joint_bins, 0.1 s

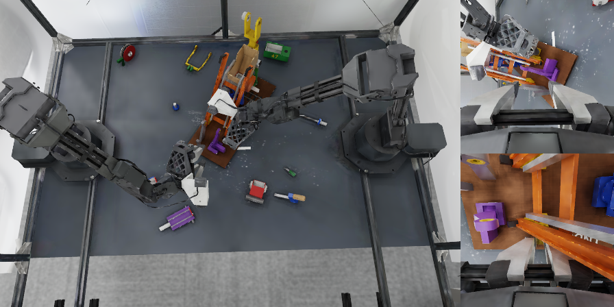R joints -5 21 19 -13 36 39, 51 -32 30, 13 23 -96, 84 -54 -1, 9. L joints -33 12 33 74 64 -61, -51 78 119, 64 -56 -53, -62 4 -79, 48. Camera -319 -13 968, 30 1 -95, -2 -100 -1

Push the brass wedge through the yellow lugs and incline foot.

128 128 128 128 128 128 146 128 128 128 128 128 128 197
